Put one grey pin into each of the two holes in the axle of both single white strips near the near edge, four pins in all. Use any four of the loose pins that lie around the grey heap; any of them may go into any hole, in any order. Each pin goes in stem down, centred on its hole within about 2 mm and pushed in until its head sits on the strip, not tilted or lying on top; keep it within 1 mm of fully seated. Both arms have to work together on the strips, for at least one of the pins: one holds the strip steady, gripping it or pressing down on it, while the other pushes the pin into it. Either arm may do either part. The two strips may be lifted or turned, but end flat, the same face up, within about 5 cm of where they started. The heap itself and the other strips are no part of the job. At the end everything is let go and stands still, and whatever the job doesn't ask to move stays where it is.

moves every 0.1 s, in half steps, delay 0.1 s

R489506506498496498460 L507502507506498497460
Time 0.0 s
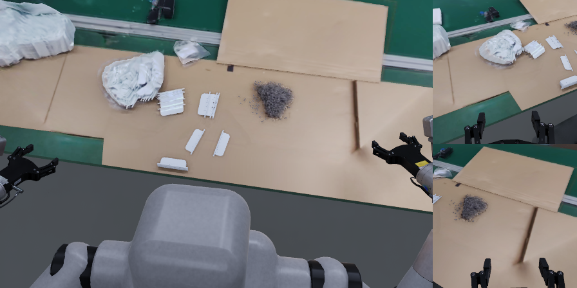C570 R607738338474560576595503530070e598740228 L391741328538558572589498454070e388706205

R475510511494492499460 L514504512511496494460
R456516520489484495460 L527508523521494489460e529574494
R445522525487478494461e546452510 L536512530528494486460e540590495
R432528531485474490473e557440521 L554512541534494483472
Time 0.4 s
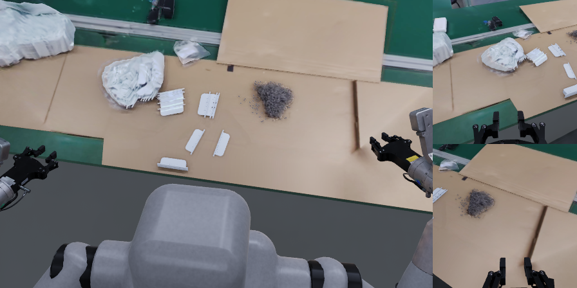C570 R598740342467565569592503540010e602736231 L395743332538546580590500457011e392714204

R426540532480472487490 L560520544534494483489
R418536535480470487500 L570524543532500484500
R422530539484470486500 L574528543528504484500
R425528540486470486500e545432579 L576534542520508487500
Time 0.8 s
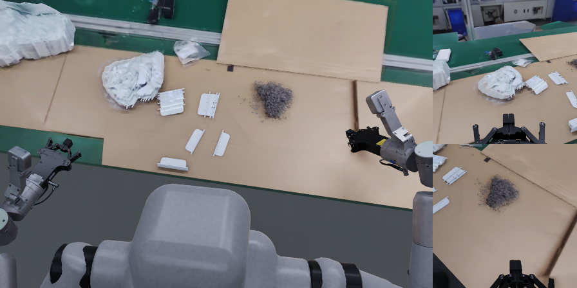C570 R581750348461577551582503558000e612725241 L408747341540522589591501458000e397727206

R425528540486472486500e536434590 L578538542515510490500
R431526539487472481500 L580538540507516495500
R425518546491470481500 L581538536502522498500
R422514551494470483500 L577536532496526503500
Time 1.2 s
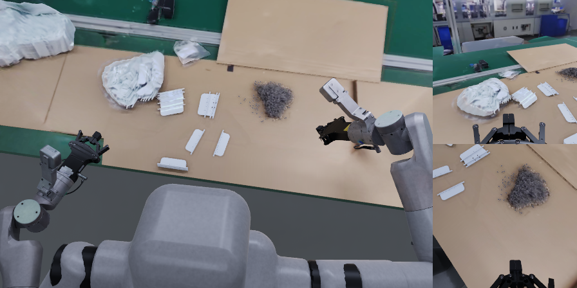C570 R566760354462587532568503573000e615717260 L425755349551515585586500449000e394735215

R414516550492470485500 L576538528491528507500
R414520548492472485500 L574536523487530512500
R412522548494472485500e458476612 L571536519486532514500
R413526544494470485500e452470607 L567534517484532516500
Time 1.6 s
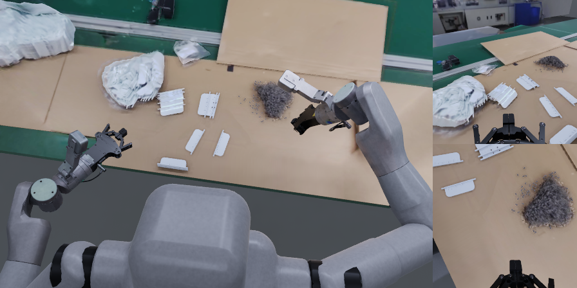C570 R549767362467593518552502586000e608716282 L440763353566526571573500432000e384737230

R419526545495470480500 L565532516483534520500
R419530543495472480500 L560530512483534522500
R416534537496472482500 L556528511485532524500
R430532532496476486500 L545522508489526522500
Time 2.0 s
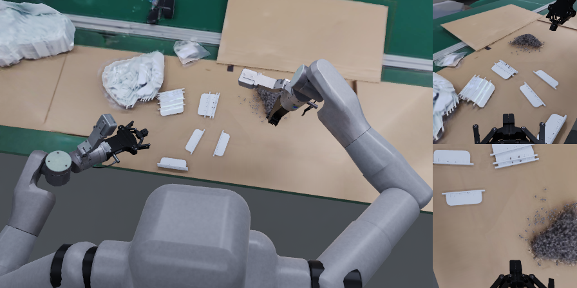C570 R534775369477597508533500594000e597712300 L453771355574545549555499417000e376735248

R443530526496482488500e441470556 L536514509492522519500
R464526517499490492500e461470537 L523510507494516513500
R484516514501492494500 L515504506497510508500
R493508507 L507504505499506506500
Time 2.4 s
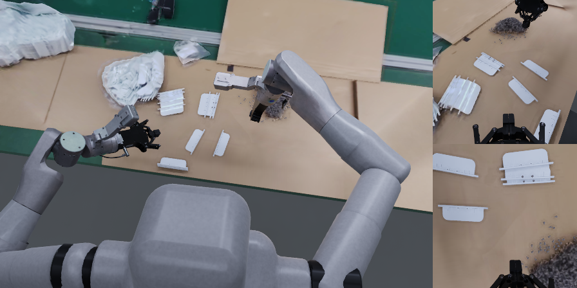C570 R525780373482598504524500597000e587709309 L458774356575555537545500411000e374733259

R496502503
hold
hold
hold
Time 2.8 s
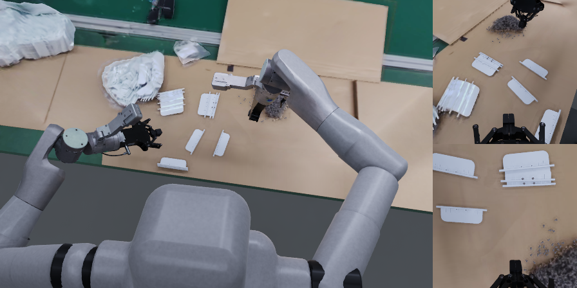C570 R525781373483598504524500597000e584709311 L458774356574556536544500410000e374734262

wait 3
R494508513499500496514 L508498497
R488514528499500492511 L518498496
R474526546499498490508 L537500493
R464534561498496486500 L549506489
R461540560496496486500e381484544 L563510486
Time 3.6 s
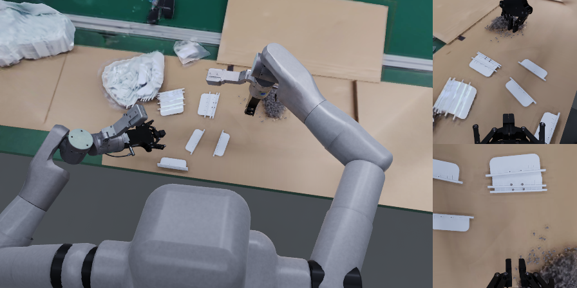C570 R522786382490599502523500597011e573708316 L464775355574557536544500410000e376737262

R463542555496496488500e371488533 L569514485
R481534543501498490500 L572514482
R485530520 L571514485
R493522505 L571514485
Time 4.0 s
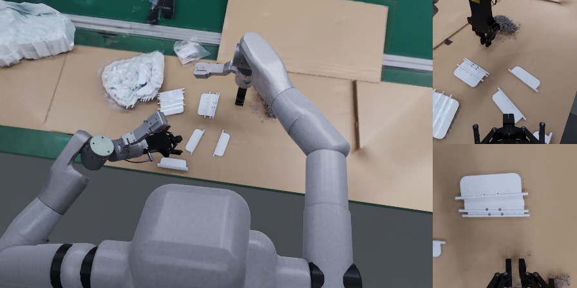C570 R517793390496600501520500598011e555708321 L476780352574557536544500410000e382743264

R498512498 L571516485
R500504498 L570518483
L570518483
Re492492503 L567520485
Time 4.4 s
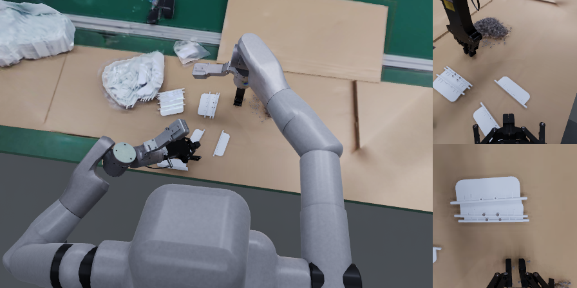C570 R516794390496600501521500598011e552708321 L488784349574557537544501410000e388750265

Re492490503 L565522487
R505496505 L553520489
R496498503 L545518490
L527516494
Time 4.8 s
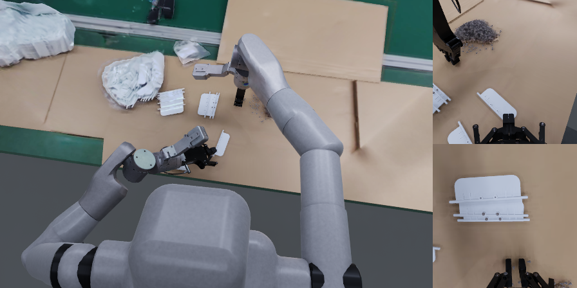C570 R516794390496600501521500598011e552707321 L500789347574556536544501410000e396755267

L520512495
L508504501
L504500499
L502496502
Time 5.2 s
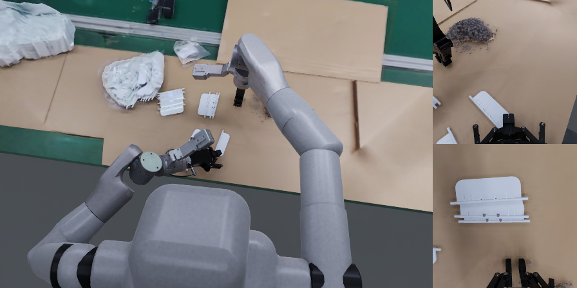C570 R516795390496600501521500598011e552707321 L502791346574557536544500410000e398757267

hold
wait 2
R502502498
R504504497
R504508497
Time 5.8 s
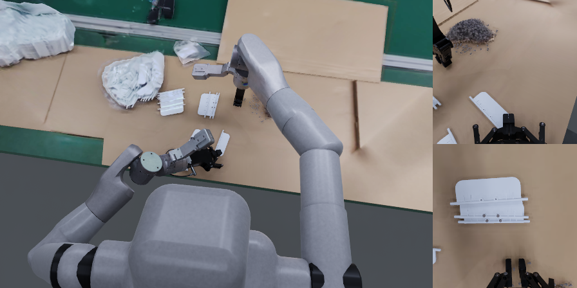C570 R516795390496600501521500598011e552707321 L502791346574556536544500410000e398757267

R504510497
R503510496
R501508496
R502506498e492496501
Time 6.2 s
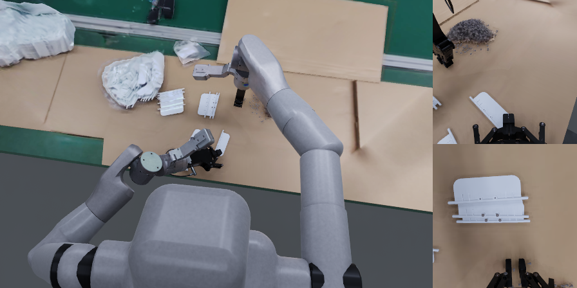C570 R517796390496600501521500598011e552707321 L502790346574556536544500410000e398757267

R500506498e492496501
R504504499
R502506500
R502506498
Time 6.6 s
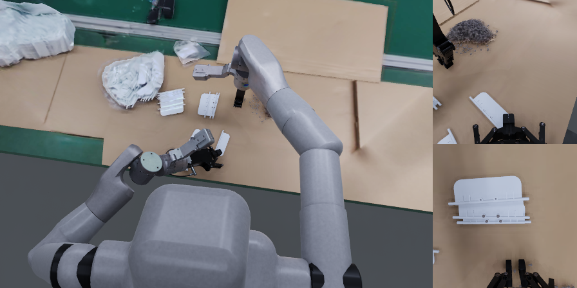C570 R516796390495600501521500598010e552707321 L502790346574556536544500410000e398757267

R502506498
R501504496
R501504496
R501504496
R502504498
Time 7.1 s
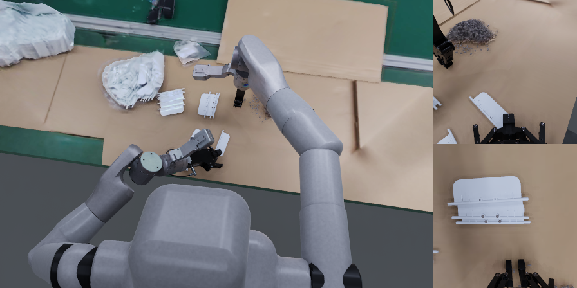C570 R516796390496600501521500598010e552707321 L502790346574556536544500410000e398757267

R502504498
R502504498
R502504498
R502504498
R502504498
R502504498
R502504498
R502502498
hold
R502502498500500498495
R502502498500500498495
hold
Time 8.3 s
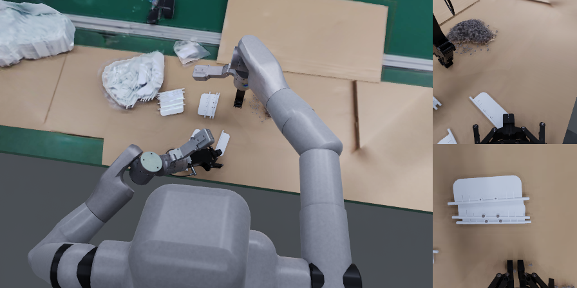C570 R517797390496600501521500598002e552707321 L502790346574556536544500410000e398757267

hold
R500500500
hold
R500498500
R500494500
R502478500
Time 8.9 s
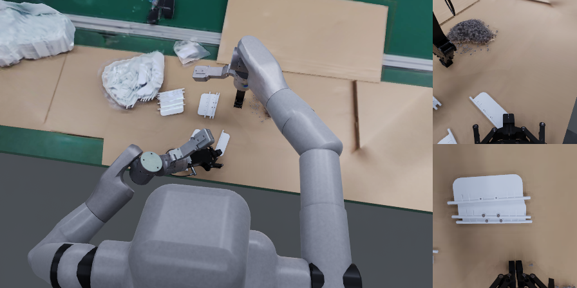C570 R517797390497600501521500598002e552707321 L502790346574556536544500410000e398757267

R506464501e517470506
R513460504
R519464508
R511478505
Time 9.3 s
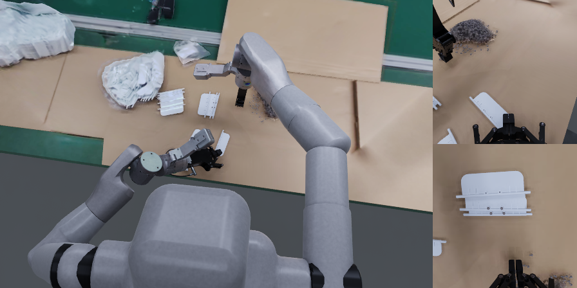C570 R519791389497600501521500598002e555703322 L502790346574556536544500410000e398757267

R503490504
R500494502
R498494502
R498494502
R500494502
R500496502
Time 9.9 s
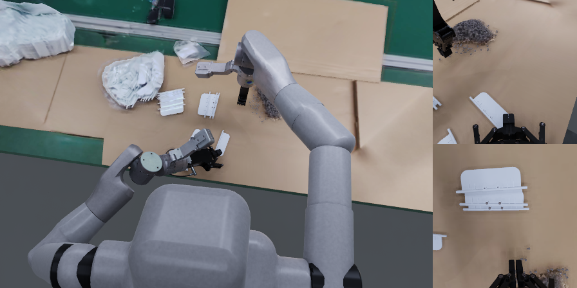C570 R519790389497600501520500598002e557702322 L502790346574556536544500410000e398757267

hold
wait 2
R495496495501500506500
R492494489502498512500
R489492481503498520500
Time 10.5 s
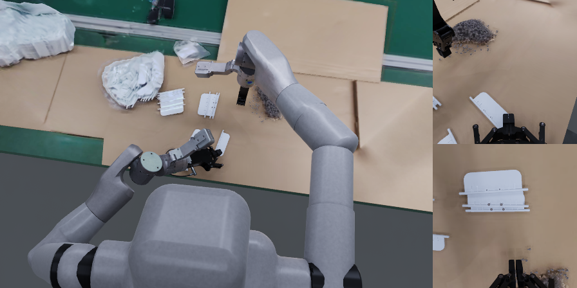C570 R518789388492600502520500598002e562702321 L502790346574556536544500410000e398757267

R486492474506498527500
R485496462507496535500
R484498454505494540500
R484502452503496540500
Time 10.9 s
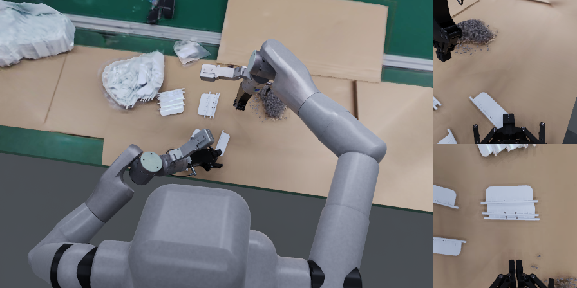C570 R513786382468595506517499599002e577705315 L502790346574556536544500410000e398757267

R484504454503496540500
R484506454505496540500
R484506454503498540500
R484508452501496540500
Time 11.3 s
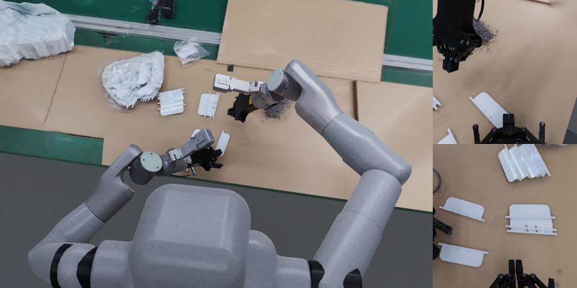C570 R508785374441580509513499599002e590712306 L502790346574556536544500410000e398757267

R486510451503496540500
R486512451503496540500
R484516452501496538500
R484518454501498538500e508554457 L500506500
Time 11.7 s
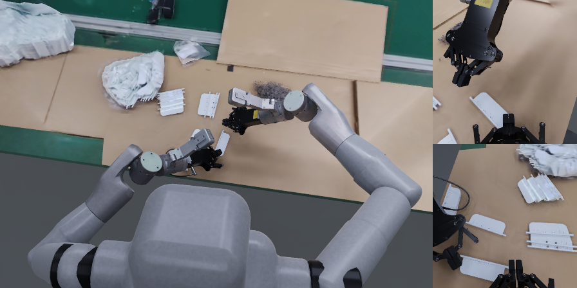C570 R503785365420559508509499600002e596720297 L502790346574556536544500410000e398757267

R486520455501498538500e500558458 L500512500
R489526461498498531500 L500518500
R490528467497498525500 L500520498
R489524477498498516500 L500514498
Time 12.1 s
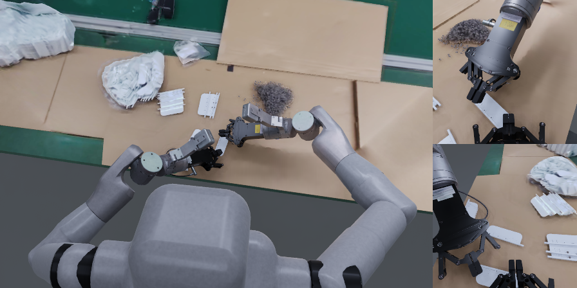C570 R500787359408538507507499600002e596728291 L503792347575556537544501410000e398757267

R494526485497500508500 L498508498
R495514493 L498506498
R496506497 L498506498
L497506496
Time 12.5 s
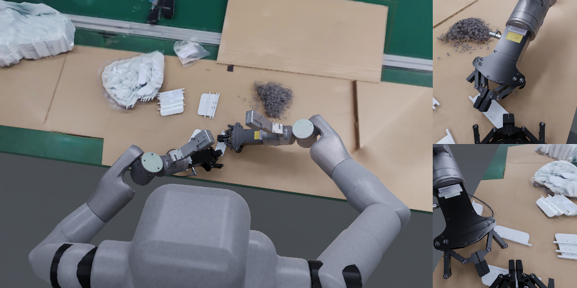C570 R500790357406535507507500600002e595731290 L503792347575556537544500410000e398757266

L497506496
hold
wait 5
R500506502 L500502500
R500510502 L500504500
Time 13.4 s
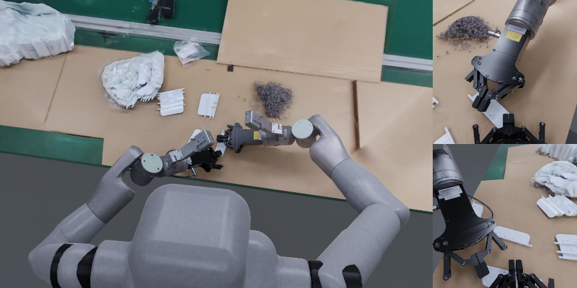C570 R500791357406534506507500600002e594732290 L502793346574556536544500410000e398757266

R500508500 L500506498
R500508500 L500506498
R500506500 L500506500
R500506498 L500506500
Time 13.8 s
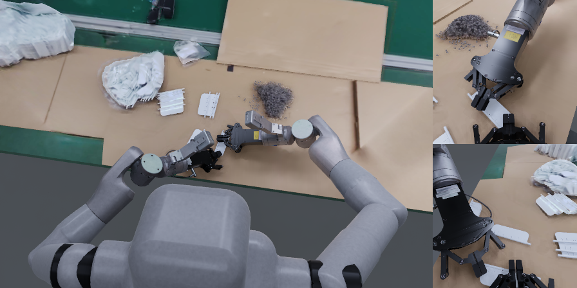C570 R500792358406534507507500600002e593732291 L502794346574556536544500410000e398757266

R500504498 L502504500
R502506498
R499504496
R499504496
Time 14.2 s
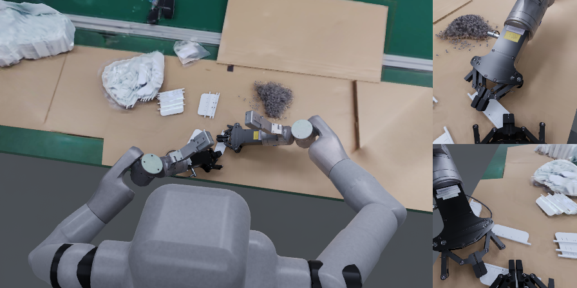C570 R499792357406534507507500600002e593732291 L503794346575556537544500410000e398757266

R500504498
R502504500
R502504500
R502504500
R504504499
R504504497
R502502498
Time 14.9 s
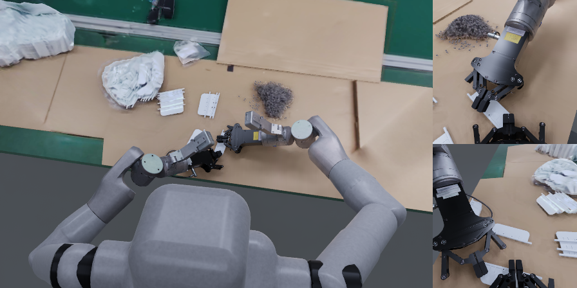C570 R500793357406534506507500600002e593733291 L503794346575556537544500410000e398757266

R500502500
R502502500
R502504500
hold
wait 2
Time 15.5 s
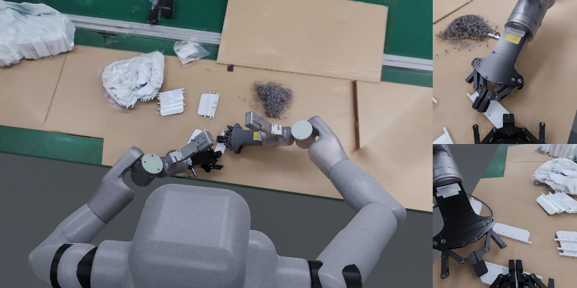C570 R500793357406534506507500600002e593733291 L503794346575556536544500410000e398757266

hold
R502502500500500500509
R502502500500500500509
R500500500500500500507
hold
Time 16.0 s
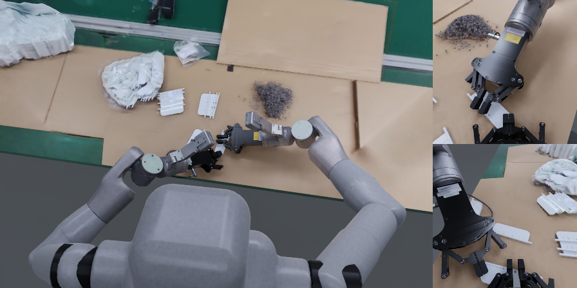C570 R500793357406534506507500600009e593733291 L503794346575556536544500410000e398757266

R502496502
R504492501
R503492508
R504492514
